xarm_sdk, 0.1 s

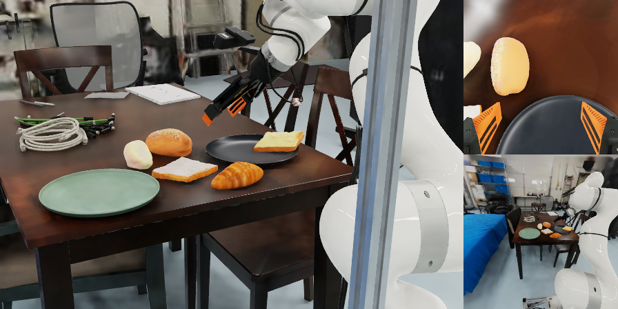R 842 -133 104, 63 33 -71, 46 -89 0, 109. Camera -499 533 508, 84 -44 -32, -46 -89 0
arm.set_servo_cartesian([842.1, -133.3, 104.3, -179.7, -44.9, 27.1])
arm.set_gripper_position(650)

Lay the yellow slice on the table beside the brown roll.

arm.set_servo_cartesian([825.3, -169.2, 106.5, -181.8, -43.5, 29.6])
arm.set_gripper_position(690)
